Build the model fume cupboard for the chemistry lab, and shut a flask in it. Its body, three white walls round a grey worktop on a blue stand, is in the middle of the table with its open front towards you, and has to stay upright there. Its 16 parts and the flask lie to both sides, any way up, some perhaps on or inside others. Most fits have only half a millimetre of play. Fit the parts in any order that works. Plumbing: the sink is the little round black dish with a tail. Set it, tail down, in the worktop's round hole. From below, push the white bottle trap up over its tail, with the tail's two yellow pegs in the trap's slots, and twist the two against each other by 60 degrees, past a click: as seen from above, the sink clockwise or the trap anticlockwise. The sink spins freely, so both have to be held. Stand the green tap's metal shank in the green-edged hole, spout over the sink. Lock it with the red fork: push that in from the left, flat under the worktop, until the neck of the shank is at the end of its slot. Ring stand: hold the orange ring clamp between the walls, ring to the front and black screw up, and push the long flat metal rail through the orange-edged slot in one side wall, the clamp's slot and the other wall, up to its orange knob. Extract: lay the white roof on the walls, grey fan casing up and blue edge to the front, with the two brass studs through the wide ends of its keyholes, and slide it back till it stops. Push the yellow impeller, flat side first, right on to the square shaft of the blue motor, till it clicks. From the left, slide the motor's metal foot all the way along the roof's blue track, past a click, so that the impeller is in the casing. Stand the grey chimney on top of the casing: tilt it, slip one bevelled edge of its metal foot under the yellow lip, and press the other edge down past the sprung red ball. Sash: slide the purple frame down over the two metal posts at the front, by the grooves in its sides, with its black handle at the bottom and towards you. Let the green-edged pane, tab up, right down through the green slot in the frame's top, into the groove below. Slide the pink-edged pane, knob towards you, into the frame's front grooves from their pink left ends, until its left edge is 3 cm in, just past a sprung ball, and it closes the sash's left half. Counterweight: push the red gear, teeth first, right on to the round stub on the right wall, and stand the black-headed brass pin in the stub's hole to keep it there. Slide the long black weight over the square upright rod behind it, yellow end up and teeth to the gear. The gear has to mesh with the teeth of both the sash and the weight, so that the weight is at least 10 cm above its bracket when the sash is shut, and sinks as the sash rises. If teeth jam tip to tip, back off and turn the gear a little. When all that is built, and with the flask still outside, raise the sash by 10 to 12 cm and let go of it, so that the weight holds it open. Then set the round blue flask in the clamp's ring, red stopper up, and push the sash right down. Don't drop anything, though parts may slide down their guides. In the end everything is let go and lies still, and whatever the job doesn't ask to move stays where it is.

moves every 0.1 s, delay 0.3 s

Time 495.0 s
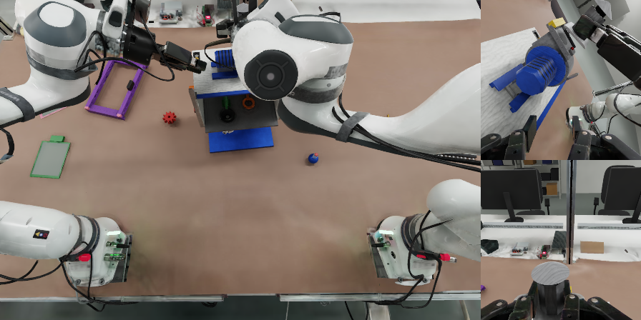C569 R501612386490549586599500511028e608566266 L477626361590543493536419454043e377562257

L504499503499497497500
L504499502499497497500
L503499502499497497500
L502501502500498498500
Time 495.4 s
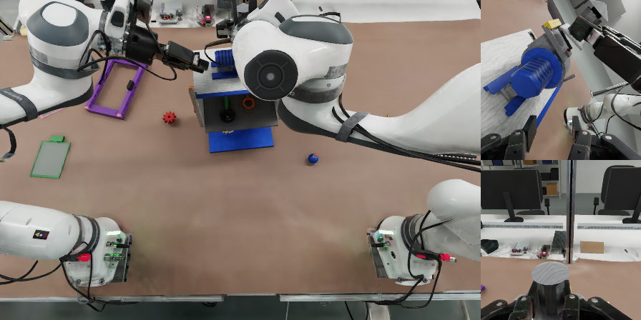C569 R502612386490549586599500511028e608566266 L478626361591542493534418454043e377562258

L501503501
L500503500
L499503499
L498502498
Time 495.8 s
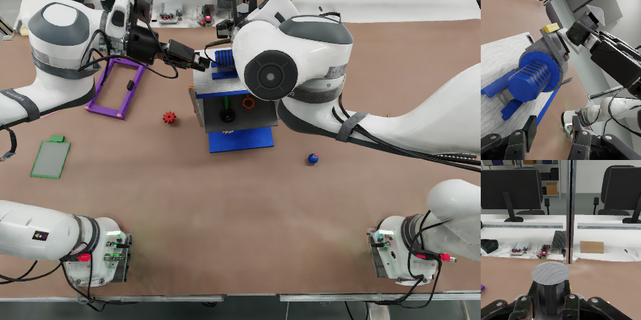C569 R502612386490549586599500511028e608566266 L479625362592540494533417455043e377562259

L498501498
L498500498
L499499498
L499499499
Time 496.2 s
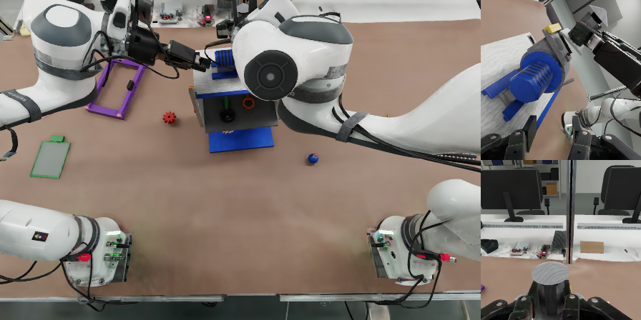C569 R502612386490549586599500511028e608566266 L479626362592539494533417455043e376562259

L499498499
R500503500 L499498499
R500506500 L499498499
R500508500 L499498499
R500509500 L499498499
R499510501 L499498499
R498510501 L499498499
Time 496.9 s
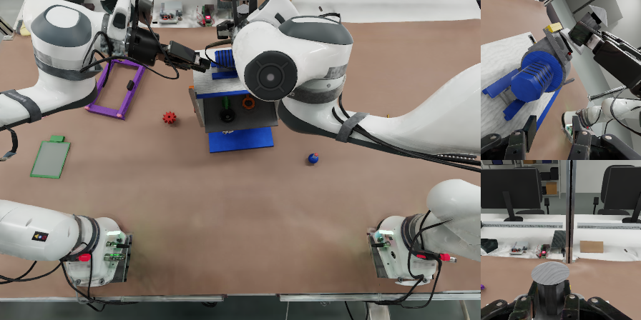C569 R502614386491550586599499511028e608566266 L479626362592539494533417455043e376562259

R497507501 L499499499
R497505502
R497505502
R497505502
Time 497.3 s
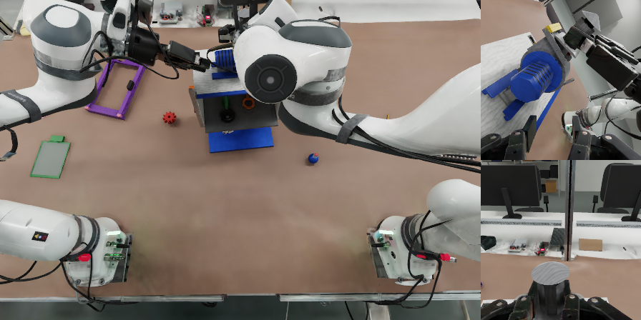C569 R503615386491550586599499511028e608566266 L479626362592539494533417455043e376562259

R497505502
R497505502
R498505502
R500502503
R500500503
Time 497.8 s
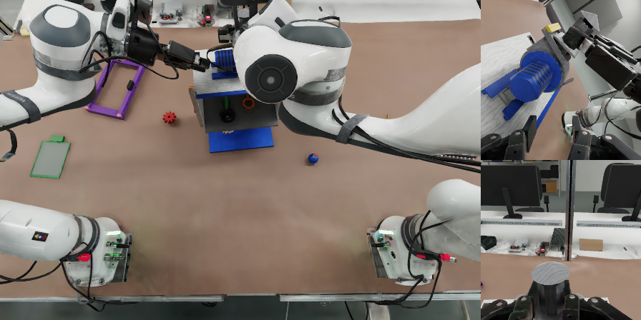C569 R502616385490551586599499512028e608566266 L479625362592539495533417455043e376562259

R500500503
R500500502
hold
hold
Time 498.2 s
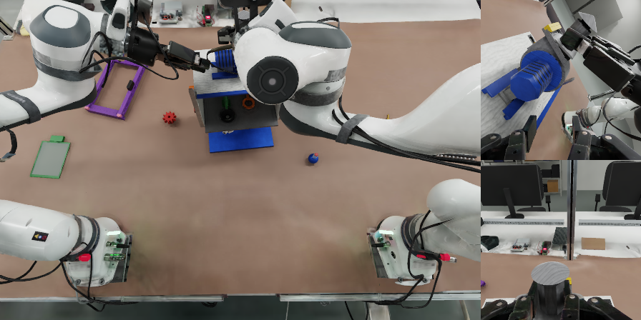C569 R502617386490550586599501512028e607567266 L479626362592539495533417455043e376562259

hold
hold
hold
hold
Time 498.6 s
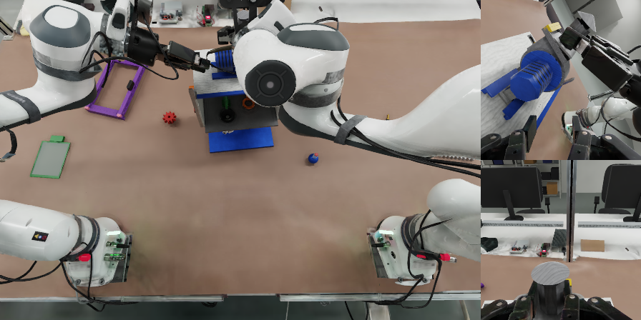C569 R502617386490549587599500511028e607567266 L479626362592539495533417455043e376562259

hold
R500500501
R500500502
R500500503
R500500504
R500500504
R500500503
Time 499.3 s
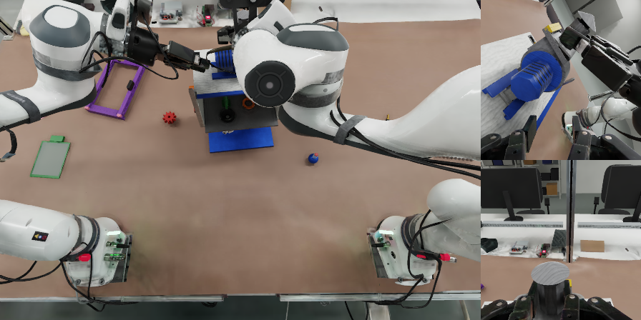C569 R502617386490549587599500511028e606567266 L479626362592539495533417455043e376562259

R500500503
R500500503
R500500503
R500500503498500500490
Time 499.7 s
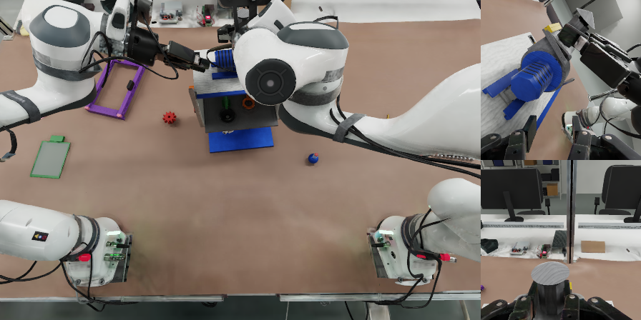C569 R502617387490549587599500511028e606567266 L479626362592539495533417455043e376562259

R500500503
R500500504
R500500503
R500500503
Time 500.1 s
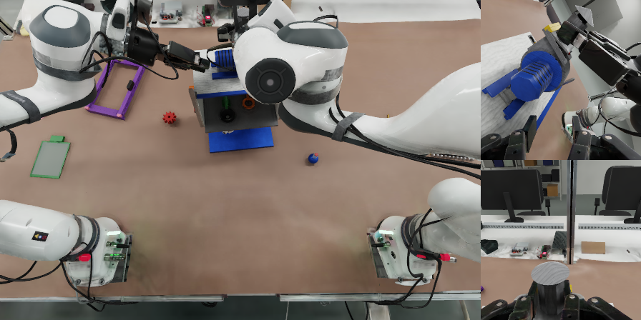C569 R501617388490548587599500511028e605567266 L479626362592540495533417455043e376562259

R500500503
R500500503
R500500503
R500500503
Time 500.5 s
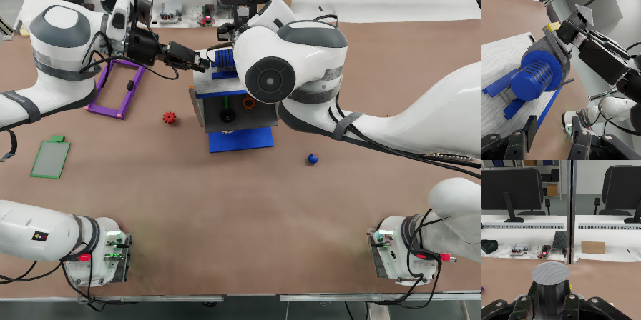C569 R501617388490548587599501511028e605568266 L479626362592540495533417455043e376562259

R500500503
R500500503
R500500503
R500500503
R500500503
R500500502
R500500502
R500500502500500500490
R500501502502500500490
R500501501504500500490
R500501501506500501490
R500502500507500501490
R500502500507500501490
R500502500507500501490
R500503500507499502490
R500503500508499502490
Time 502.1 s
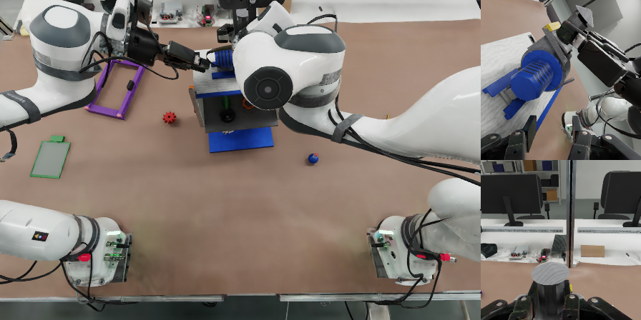C569 R501617388490545589599500511028e604568265 L479626362592540495533417455043e376562259

R500504500508499502490
R500505500507499502490
R500506500507499502490
R500507499507499502490
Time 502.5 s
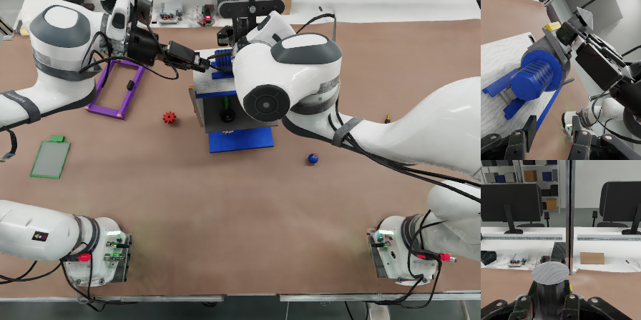C569 R501617388490538592599500510028e602569261 L479626362592540495533417455043e376562259

R500507499506498502490
R500508499506498502490
R500509499506498502490
R500510499506498502490
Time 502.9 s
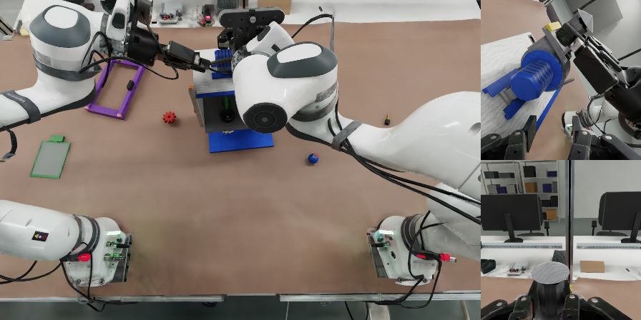C569 R501617388491530595600500510028e599571257 L479626362592540495533417455043e376562259

R500511499505498502490
R500511499503498501490
R500511499
R500511499
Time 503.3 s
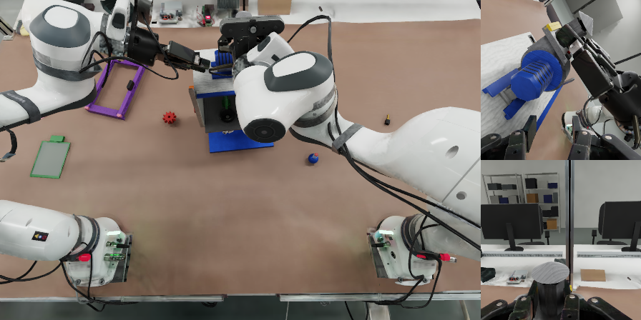C569 R501617388490523597600500510028e596573253 L479626362592540495533417455043e376562259

R500511499498498501490
R500511499498498501490
R500511499498498501490
R500511499498498501490
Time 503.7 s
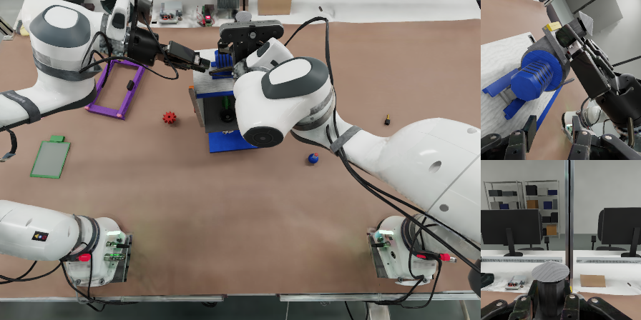C569 R501617388491520598600499510028e594575251 L479626362592540495533417455043e376562259

R500511499497498501490
R500511499497498501490
R500511499497498501490e498502497
R500511499497498501490e498502497
R500511499497498501490
R500511499497498501490
R500506499499499501490
R500500500500500500490
R500500500500500500516
R500500500500500500516
R500500500499500500516
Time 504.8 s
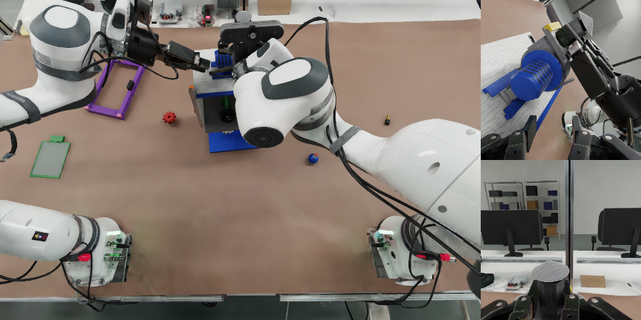C569 R501617388491520598600499510028e593575251 L479626362592540495533417455043e376562259

R500499500499500501511
R500497499
R500497499
R500497499
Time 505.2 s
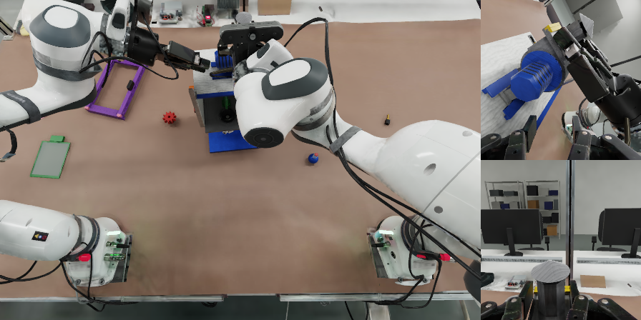C569 R501618388490520598599498510044e593575250 L479626362592540495533417455043e376562259

R500497499
R500497498
R500497498
R500497498
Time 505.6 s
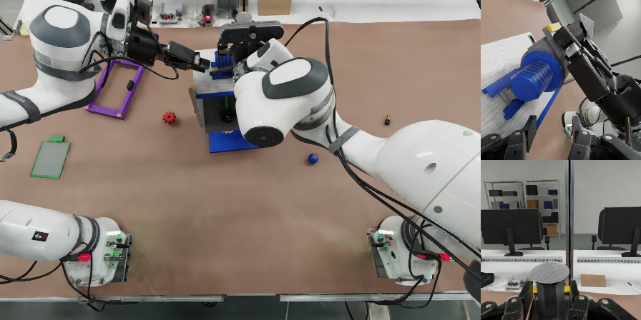C569 R502618388490520597600500510044e593576250 L479626362592540495533417455043e376562259

R500497498
R500497498
R501497499
R501498500
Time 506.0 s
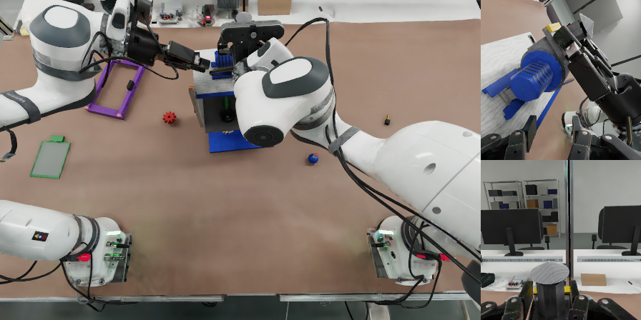C569 R501618388490521597600500510044e593576250 L479626362592540495533417455043e376562259

hold
hold
hold
R502498490 L488504501499498504500
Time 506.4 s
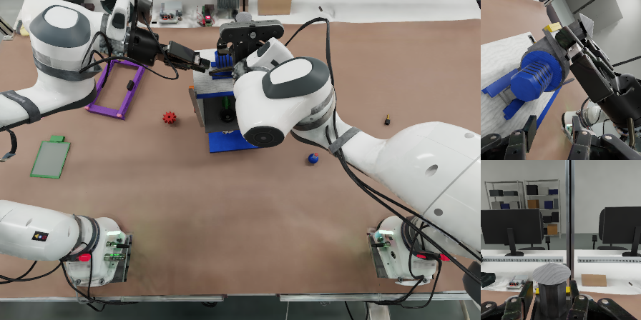C569 R501617388490521597599500510044e593576249 L479626362592540495533417455043e376562259

R503495479 L477507503498496509500
R504493469 L463512505497495515506
R505493463 L453515505497493518506
R505496466 L455514504498493517506
R506500471 L454516503498493517506
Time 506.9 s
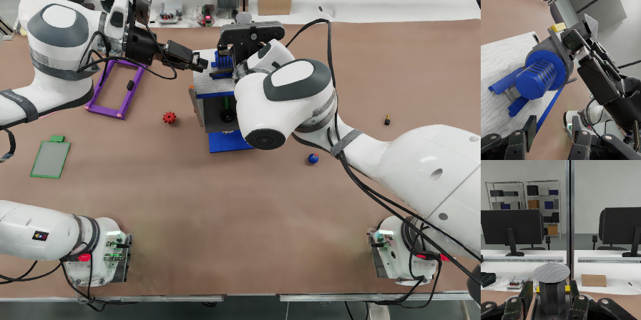C569 R501616385490520597599500510044e594575248 L476626363590543495537418457043e376562258

R507502476 L453518502498493518505
R507503482 L456518502497494517505
R515508488496503500500 L455518503497494517505
R523514493494505501500 L454518502497494518505
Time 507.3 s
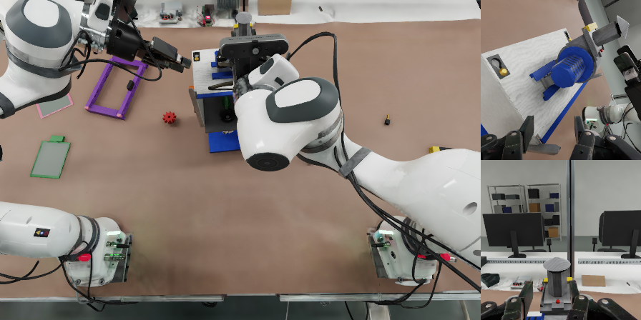C569 R502612374490519598599500511044e600574241 L462630366580559500555425463054e376563253

R526517496493506501500 L457517502497494517505
R534522496491507501500 L457516502497494517505
R539526496489508502500 L458515501497495517505
R544529495488509502500 L457515502497495517505
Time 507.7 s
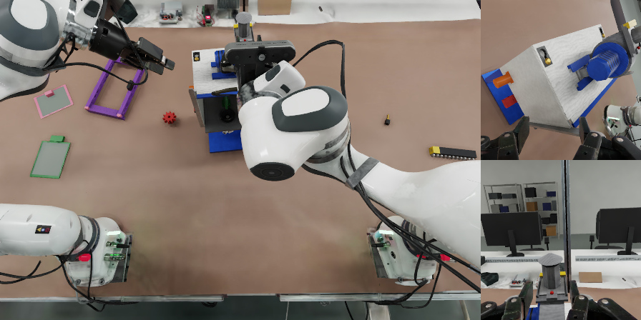C569 R505612370492520598600502508044e603573239 L450634367571571503568433469059e377563250

R546532494487510502500 L457514502497495517505
R546534493486510502500 L458513503497495517505
R546535492486510502500 L459512504497495517505
R534530494489507501500 L470507503498497512500
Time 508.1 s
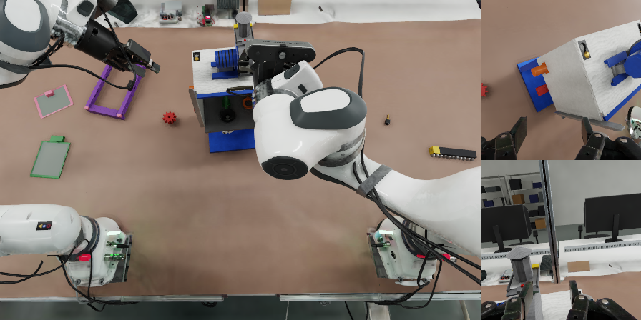C569 R517615369499528596600506499044e609571236 L438639369558582504580445476064e379564248

R535529494490507501500 L470506504498497512505
R537530494489507501500 L468507505498497513505
R544531492488509501500 L462508506498496516505
R536526493491507499500 L471505505498497512500
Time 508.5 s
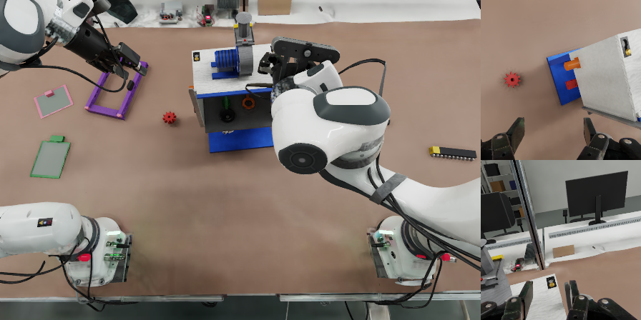C569 R530621368507539592599512488044e616570235 L426643370544590505589457484069e381564248

R538526492492507499500 L471505505498497512505
R540527491491508499500 L468506505497497513505
R547529490490509500500 L463508506497497516505
R538525491492507499500 L472506506497498512500
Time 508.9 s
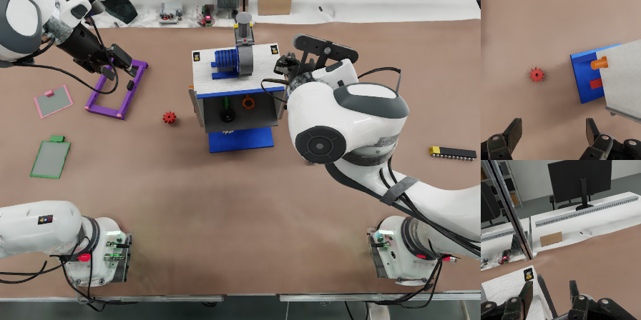C569 R540627367511549586597515479044e621569234 L416646371532595505594469489075e383564248

R539525491492507499505 L473506508497498512505
R541527490491507500505 L471507509497498512500
R547530489490508501505 L467509510496497514500
R538526491492506499500 L475507510497498510500
